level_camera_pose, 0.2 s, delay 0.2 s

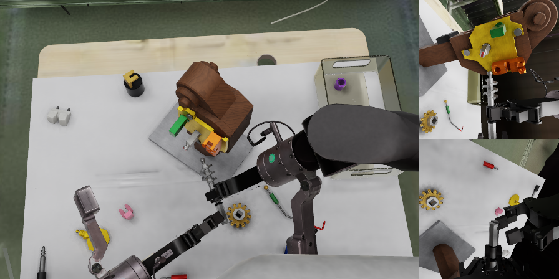R 14 765 159, -57 81 -12, -74 -58 -34, 9. L 1 766 114, 77 27 58, 32 -95 1, 30. Camera 964, 0 95 32, 100 0 0
R504691290443581488426442466009 L500692279577527558532405501030

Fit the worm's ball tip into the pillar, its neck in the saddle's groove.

R504691290442581488426442466000 L503692280577527559532405501031
